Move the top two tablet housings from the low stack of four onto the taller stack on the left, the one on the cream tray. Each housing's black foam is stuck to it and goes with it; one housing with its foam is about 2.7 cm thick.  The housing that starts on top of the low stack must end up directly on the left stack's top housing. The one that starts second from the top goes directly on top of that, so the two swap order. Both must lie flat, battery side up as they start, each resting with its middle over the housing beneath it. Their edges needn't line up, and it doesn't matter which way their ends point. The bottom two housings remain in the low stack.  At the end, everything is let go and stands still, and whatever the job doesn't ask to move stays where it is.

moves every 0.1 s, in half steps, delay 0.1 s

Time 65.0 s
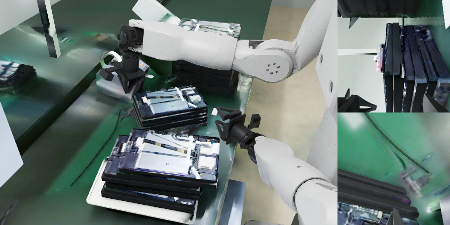C538 R466664488485599498438492578000e577618460 L545676478446501584500600499058e586629335

R493502497500500498500 L499500525502498500500
R493504497 L497506519
R491502498500500498500 L497510519500496500500
R493502497 L500502520
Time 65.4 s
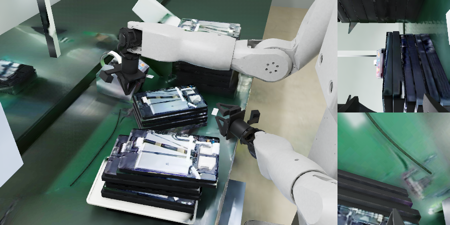C538 R466665488487599498438493578000e577617460 L545677483445500584500600499058e587630340

R494502499 L500496520
R495500497500500498500 L499498516500498500500
R495502497 L497502515
R493500497 L499504514
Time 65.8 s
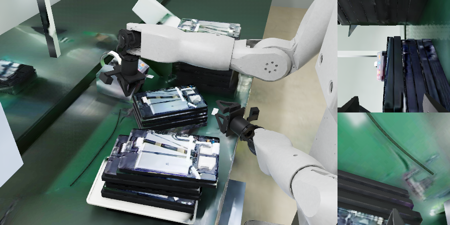C538 R466667488489599498438495578000e576617460 L545677487445500583499600500058e588630344

R493498497 L498502511
R493496497 L499500504
R493496497
R493494497 L496500499
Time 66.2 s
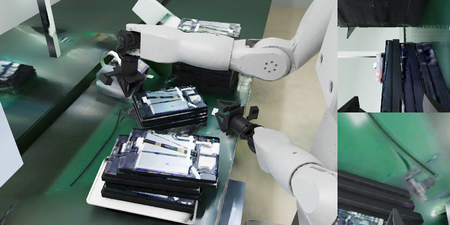C538 R466667488489599498438495578000e576616460 L546677489445500583500600500058e588630346

R493494497 L496500499
R498498498 L496500499
hold
hold
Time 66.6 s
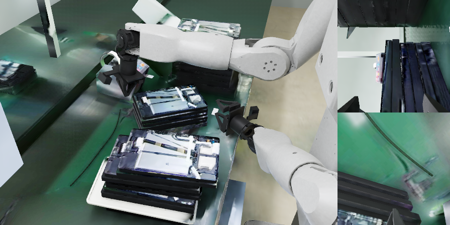C538 R465666488489599498438495578000e575616460 L545677489444500583500600500058e588630346

hold
R502526500502500498500
R506550499501498494500
R512564498497498493500
R514562501497500494500
R527534511
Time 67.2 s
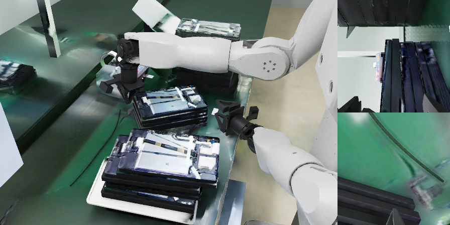C538 R466674488491600498437496578000e575616460 L545677489444500583500600500058e588630346

R539514513
R546512520
R552524525
R559524534e550526525
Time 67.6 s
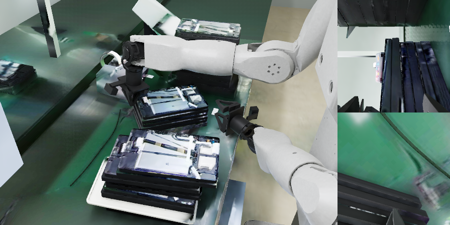C538 R469677488489599497437496577000e579618460 L545677489444500583500600500058e588630346

R569524540501502494500e555526530
R574520545502502491500
R574518545503502493500
R541496525
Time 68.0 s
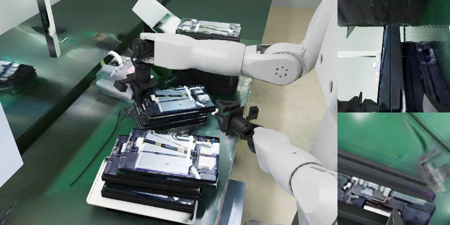C538 R477677493489599496437496577000e586622463 L545677489444500583500600500058e588630346

R509476504502502498500
R480446490503502506500
R464424482503500514500
R470442491502500512500
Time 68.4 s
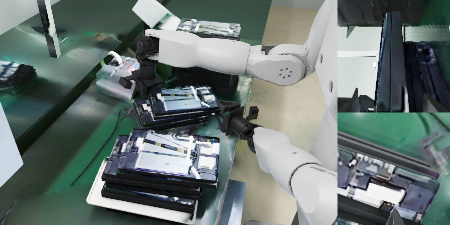C538 R480672494489599498438495578000e589623464 L545677489444500583500600500058e588630346

R487476496
hold
R506506501
R506506499
